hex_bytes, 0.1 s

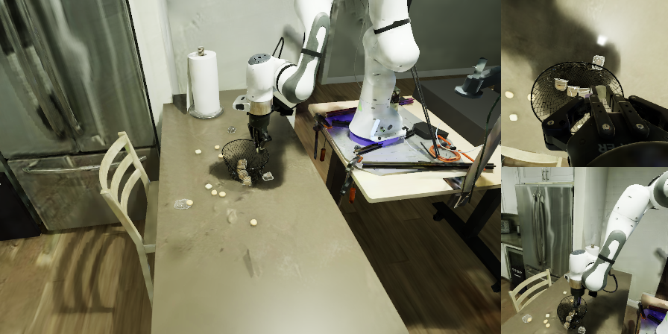R 34 681 958, 2 100 2, 48 1 -88, 20. Camera 823, 0 62 78, 100 0 0

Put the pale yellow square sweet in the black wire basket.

7F47B68A980380281DFED
